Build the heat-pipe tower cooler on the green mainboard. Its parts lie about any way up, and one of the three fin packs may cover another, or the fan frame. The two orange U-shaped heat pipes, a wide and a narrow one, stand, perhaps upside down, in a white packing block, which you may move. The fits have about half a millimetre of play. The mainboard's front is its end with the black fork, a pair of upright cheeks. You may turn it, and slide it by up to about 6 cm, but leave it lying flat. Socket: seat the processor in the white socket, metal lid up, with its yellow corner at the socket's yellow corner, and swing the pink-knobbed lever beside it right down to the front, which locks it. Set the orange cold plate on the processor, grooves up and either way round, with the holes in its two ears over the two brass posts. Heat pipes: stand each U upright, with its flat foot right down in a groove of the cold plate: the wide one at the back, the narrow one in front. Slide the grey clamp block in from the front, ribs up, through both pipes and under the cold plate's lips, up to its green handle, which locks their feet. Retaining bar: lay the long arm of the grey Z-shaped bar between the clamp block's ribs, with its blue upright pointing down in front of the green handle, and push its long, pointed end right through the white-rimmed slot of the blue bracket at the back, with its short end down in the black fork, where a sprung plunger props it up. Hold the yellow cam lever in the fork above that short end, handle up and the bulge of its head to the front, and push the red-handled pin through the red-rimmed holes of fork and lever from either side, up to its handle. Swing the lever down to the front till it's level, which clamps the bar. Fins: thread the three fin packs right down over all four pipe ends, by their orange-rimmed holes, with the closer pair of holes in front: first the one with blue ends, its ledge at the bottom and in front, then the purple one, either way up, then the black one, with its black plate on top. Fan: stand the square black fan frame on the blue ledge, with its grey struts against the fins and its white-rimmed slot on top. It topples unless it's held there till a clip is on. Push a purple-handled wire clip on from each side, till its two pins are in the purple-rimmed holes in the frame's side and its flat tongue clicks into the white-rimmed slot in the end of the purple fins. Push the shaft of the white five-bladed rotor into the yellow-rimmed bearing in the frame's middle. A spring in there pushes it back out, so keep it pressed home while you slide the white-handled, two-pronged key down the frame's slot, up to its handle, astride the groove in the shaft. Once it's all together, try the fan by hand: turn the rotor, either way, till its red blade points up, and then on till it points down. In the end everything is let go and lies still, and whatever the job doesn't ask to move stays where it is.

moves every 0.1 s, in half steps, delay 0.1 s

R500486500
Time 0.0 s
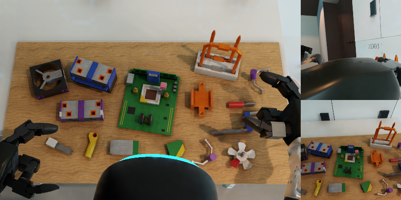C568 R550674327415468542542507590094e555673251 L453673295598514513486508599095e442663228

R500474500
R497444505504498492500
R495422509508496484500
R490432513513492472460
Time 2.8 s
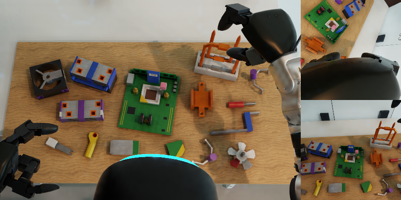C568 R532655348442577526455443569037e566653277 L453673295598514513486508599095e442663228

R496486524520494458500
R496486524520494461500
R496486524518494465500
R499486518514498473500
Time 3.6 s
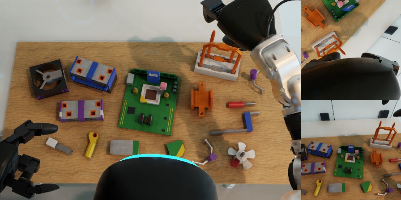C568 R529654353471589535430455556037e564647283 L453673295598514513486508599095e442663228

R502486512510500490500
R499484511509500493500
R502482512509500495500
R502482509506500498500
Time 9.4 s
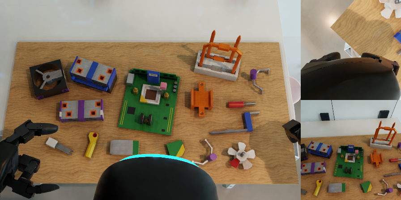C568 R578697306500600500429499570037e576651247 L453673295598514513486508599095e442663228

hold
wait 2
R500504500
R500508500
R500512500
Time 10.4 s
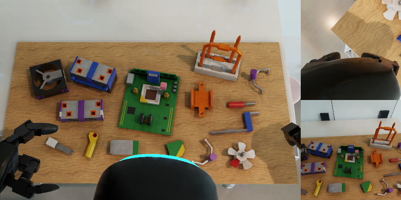C568 R578699306499600500429499570037e576651247 L453673295598514513486508599095e442663228

R500516503
R500514503
R500514503
R500516503
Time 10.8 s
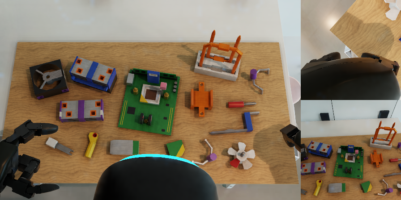C568 R578702306499600500429499570037e576653248 L453673295598514513486508599095e442663228

R500516503
R500516503
R498516501
R498516501
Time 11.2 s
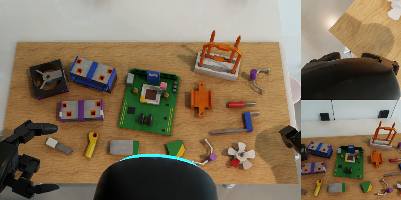C568 R578705306499600500429499570037e575654249 L453673295598514513486508599095e442663228

R498516501
R500516503
R500516503
R500516503
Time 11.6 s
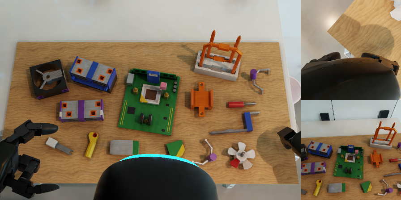C568 R578707306499600500429499571037e574655250 L453673295598514513486508599095e442663228

R498516501
R498518501
R498516501
R498516501
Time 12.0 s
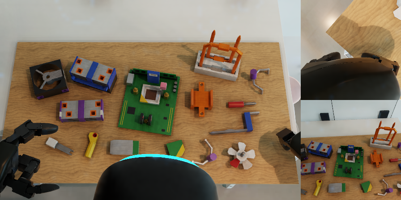C568 R579709306499600500429499571037e574655251 L453673295598514513486508599095e442663228

R498516501
R498518501
R498518501
R500500500500500500500
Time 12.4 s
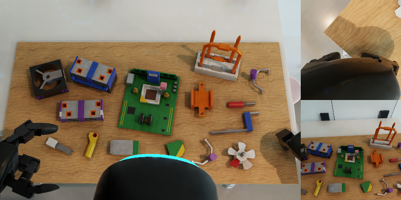C568 R578711306497600502429497570035e574656252 L453673295598514513486508599095e442663228

R500500500
hold
hold
hold
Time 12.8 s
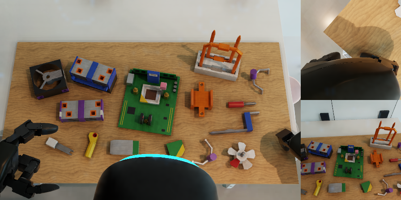C568 R579711306498600502429497570035e574656251 L453673295598514513486508599095e442663228

R500490500
R500476500
R489434496505498503500
R482396494511496504500
R469372494516494508500
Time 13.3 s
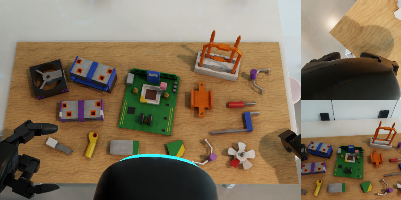C568 R579705304499600500430499571035e575653248 L453673295598514513486508599095e442663228

R460366498520492509500
R448370511523494510500
R439374526523494510500
R426390549523494510500
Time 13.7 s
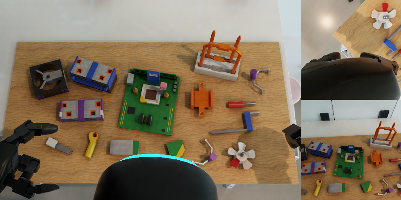C568 R571682303494599509427489568035e578645239 L453673295598514513486508599095e442663228

R421410561520494509500
R425434560516496508500
R433454551509498505500
R442464546507500505500
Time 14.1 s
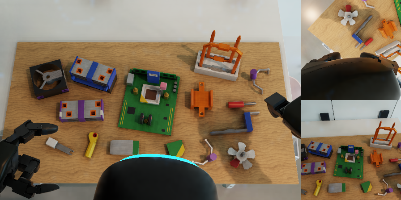C568 R558668314489597520426479563035e578645244 L453673295598514513486508599095e442663228

R446468548507498505500
R447470550507498505500
R447472550505498503500
R449474551505500503500
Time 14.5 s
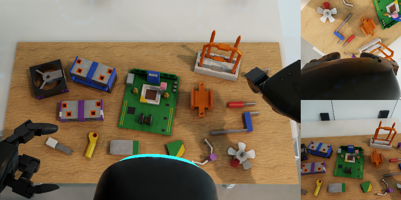C568 R548661323486596525425473561035e578647255 L453673295598514513486508599095e442663228

R450474553507500502500
R454474555507500502500
R459478561507500502500
R463480566510500503500
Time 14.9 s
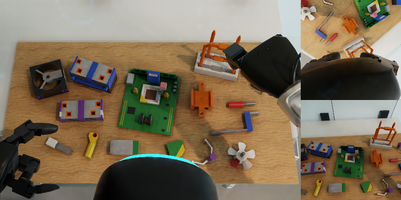C568 R538655333482594529425468558035e574648266 L453673295598514513486508599095e442663228

R464484567510500503500
R479490545507502499500
R484494544507500499500
R483492547510500500500
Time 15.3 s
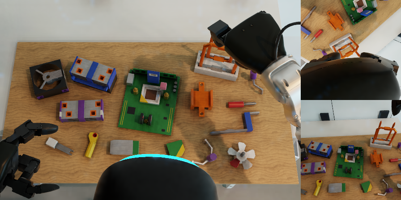C568 R534654342481593531425466557035e569649276 L453673295598514513486508599095e442663228

R482490551512498503500
R485492542511498501500
R487492536508498501500
R487490528508498501500
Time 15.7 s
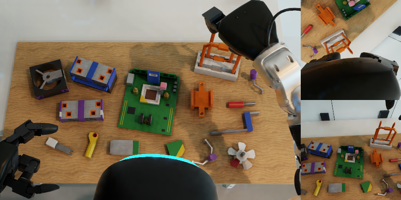C568 R531654349478591535426462555035e566648280 L453673295598514513486508599095e442663228

R489490522507498499500
R489488519507498499500
R489488519507498499500
R488488520508498501500
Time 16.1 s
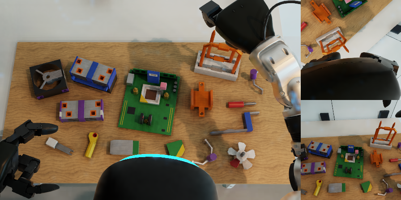C568 R530654352478591536426461554035e564647282 L453673295598514513486508599095e442663228

R488488520508498501500
R488486517508498501500
R492486512507498499500
R493486508506498498500
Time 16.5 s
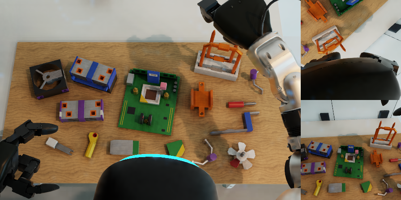C568 R529655354477590537426459554035e563647284 L453673295598514513486508599095e442663228

R493486503506498498500
R491484505506498498500
R491484505507496499500
R493486503507498499500
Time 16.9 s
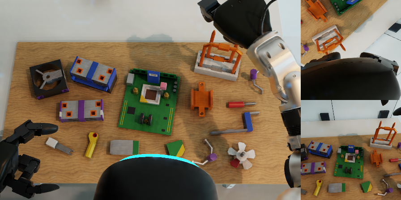C568 R529654355477590538426459553035e563647284 L453673295598514513486508599095e442663228

R494490502
R496492501
R498494501
R498496501
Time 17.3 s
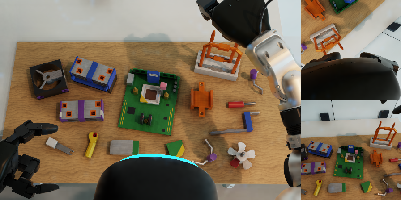C568 R529653355478589539425458552035e562647284 L453673295598514513486508599095e442663228

hold
hold
hold
L489508509500502516460
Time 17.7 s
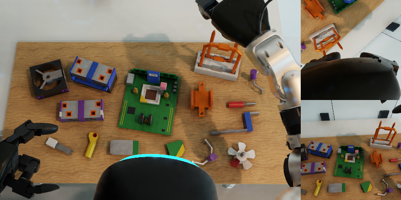C568 R528653355477589540425458552035e562647284 L453673295598514513486508599095e442663228

L478516517499504531460
L469522522500504541460
L466524525499502544460
L466524525501502546472
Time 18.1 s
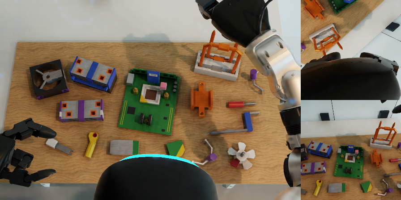C568 R529653355477589540425458552035e562647284 L449675299594533510487506599048e438662231

L466524525501504546484
L467526523499504544493
L466526525498504545500
L466524525499504547500
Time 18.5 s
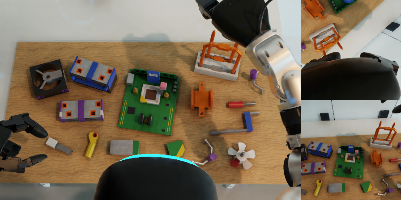C568 R529653355477589540425458552035e562647284 L444679303584554508489503599033e434661235

L463524524499504547500
L463524524501504546500
L463524524501504546500
L464524526501504546500
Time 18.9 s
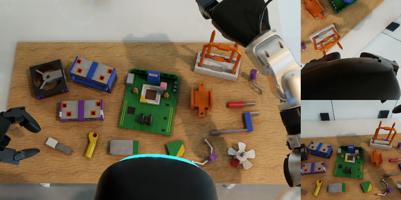C568 R529653355477589540425458552035e562647284 L438683307564577505492501600033e430659239

L464522526499504547500
L463522527500502548500
L462522526500502548500
L460524527502502547500
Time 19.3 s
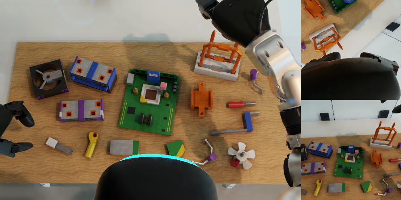C568 R529653355477589540425458552035e562647284 L434687311542591503495499600033e428657244

L460524527500504548500
L460528527500504548500
L459530525500504548500
L465538520500502538500
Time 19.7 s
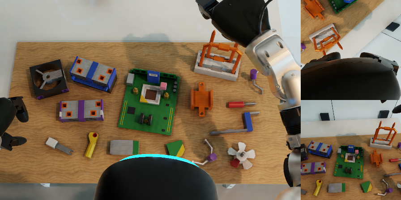C568 R529653355477589540425458552035e562647284 L429693316517599501499499600033e426657248

L471538515501500527500
L479534512501500520500
L483528508502500516500
L486522508503500513500
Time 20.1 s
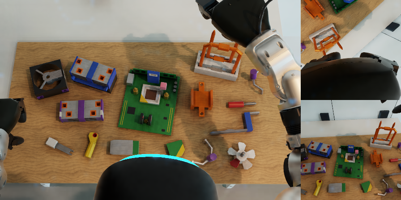C568 R529653355477589540425458552035e562647284 L426699317505600500500500600033e427658251

L489514509503500510500
L490510510503500507500
L492508506
L492510506
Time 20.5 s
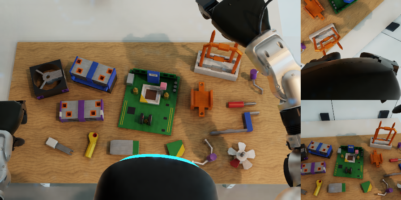C568 R529653355477589540425458552035e562647284 L425703317502600501500499600033e428660251

L493508508
L493508508
L495504507
L495498507
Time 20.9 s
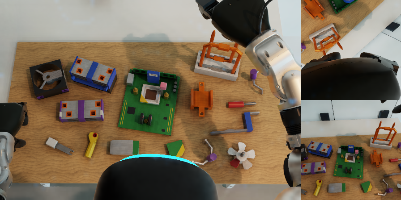C568 R529653355477589540425458552035e562647284 L425705317502600501500499600033e428660252

L495494507
L495494507
L495494507
L495494507
L495494507
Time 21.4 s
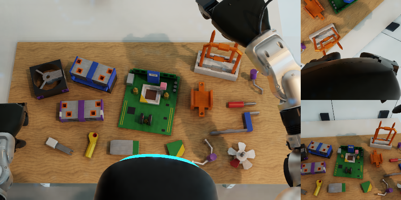C568 R529653355477589540425458552035e562647284 L425705317501600501501499600033e429661252

L497496505
L497498502
L496498501
hold
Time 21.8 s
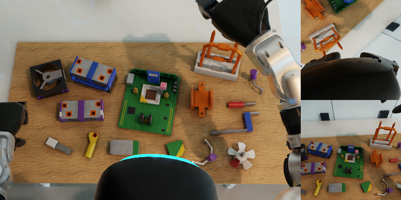C568 R529653355477589540425458552035e562647284 L425705318500600502501498600033e429661252

hold
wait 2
L500504500
L500508500
L500512500
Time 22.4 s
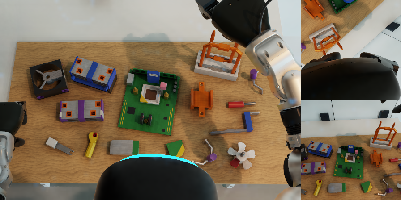C568 R529653355477589540425458552035e562647284 L424705318500600502500498600033e429661252

L504516499
L506518498
L504518499
L503518498
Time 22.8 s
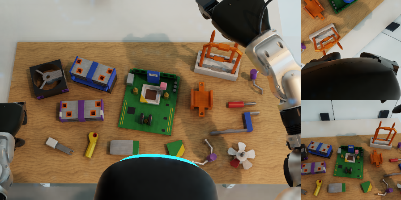C568 R529653355477589540425458552035e562647284 L424707318500600503500497600033e429661253

L505518496
L506518498
L506518498
L504518499
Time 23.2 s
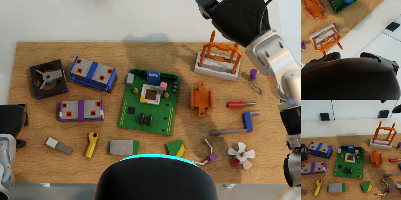C568 R529653355477589540425458552035e562647284 L424709318500600503500497600033e430662253

L505520496
L500500500500500500500
L500500500500500500500
L499498506
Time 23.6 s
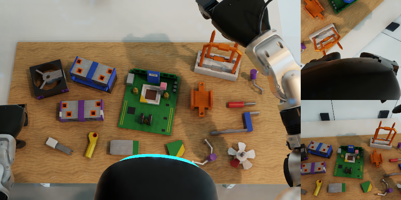C568 R529653355477589540425458552035e562647284 L424709319500600503500497600033e430662253

hold
hold
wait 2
R498482491488510502514
R495464484475520504514
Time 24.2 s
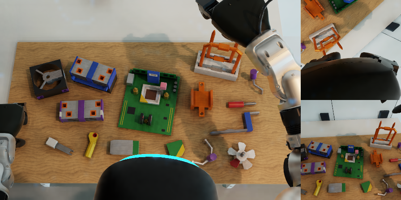C568 R529653355478589539426459553035e562646285 L423709319499600504500496600033e430662254

R488452476469526509509
R489452473468526511507
R488468466466528509506
R489480460466528509506
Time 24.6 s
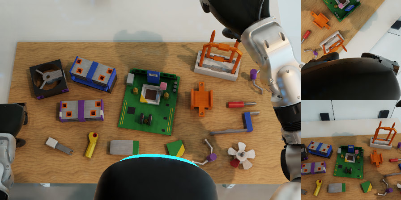C568 R527644351480595525438468572040e560644287 L423709319499600504500496600033e430662254

R484502451466530509505
R485516446467530506505
R481530438468530505505
R482538435471528505505
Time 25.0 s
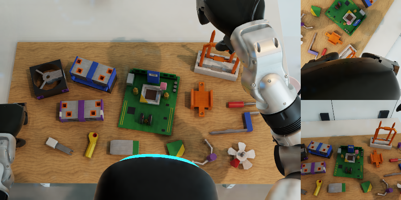C568 R524645341478597508452482586040e558644289 L423709319499600504500496600033e430662254

R484532451480520503505
R486536450484518502505
R483542444483516501505
R481546438484516502500
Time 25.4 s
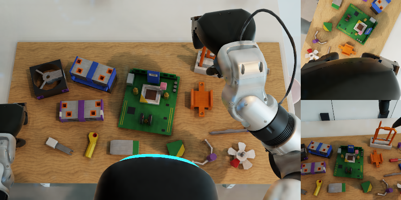C568 R521651332476597498463493593041e556646289 L423709319499600504500496600033e430662254

R480550437488512502500
R480554437493510501500
R480552439494508499500e502510493
R483560450497506500500e501518489
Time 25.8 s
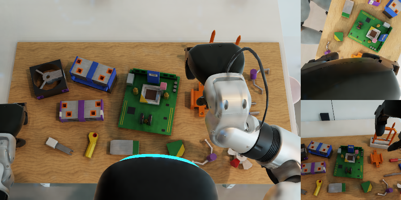C568 R517659321475597493469499595041e556651287 L423709319499600504500496600033e430662254

R486572457
R488576463498502501500
R490576472
R492578481
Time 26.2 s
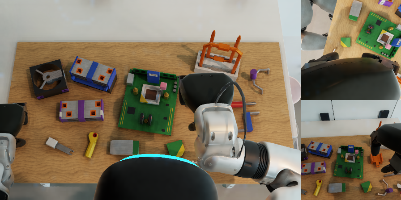C568 R515670315475596492471500596041e555656283 L423709319499600504500496600033e430662254

R495580484e492558448
R495582484e489556442
R495584484
R494578487
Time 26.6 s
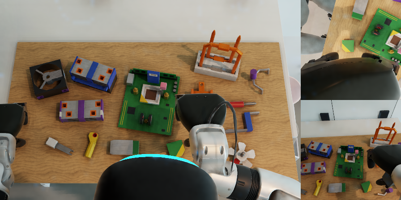C568 R514686312474596493472499596041e554665274 L423709319499600504500496600033e430662254

R490576485
R489566486
R490556487
R490546487
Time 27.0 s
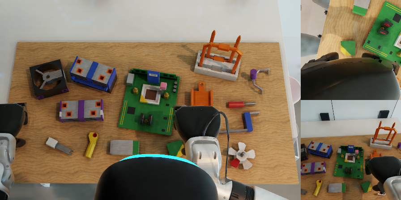C568 R514697311475597494472499596041e553670267 L423709319499600504500496600033e430662254

R490538487
R493532488
R496526488
R493522488
